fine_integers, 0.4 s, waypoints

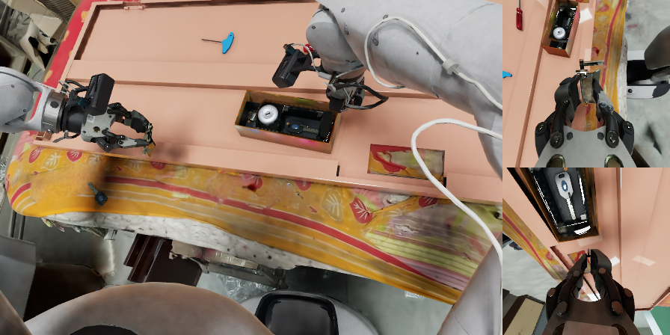R 492 -168 125, 2 7 -100, 92 -38 0, 5. L 403 218 197, 0 -77 -64, -100 0 0, 22. Camera 148 -198 732, 32 31 -90, 11 -95 -29
49195,-16794,12545,-25716,-17232,-900,537,40315,21755,19692,17019,-17009,7914,2157

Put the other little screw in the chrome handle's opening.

48667,-7248,11504,-25844,-16766,-1203,0,40328,21747,19701,17012,-17020,7916,0
